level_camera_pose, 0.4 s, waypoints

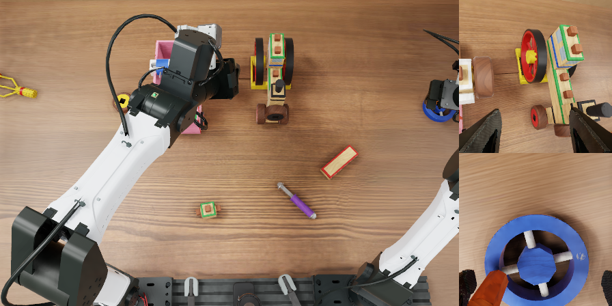R 526 869 417, 5 96 26, 98 1 -20, 91. L -14 675 399, 38 65 66, 92 -37 -16, 50. Camera 905, -1 95 32, 100 1 0
R632717354505596526598501480091 L497669350538565566592463484050

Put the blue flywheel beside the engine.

R630722356504596526598501480092
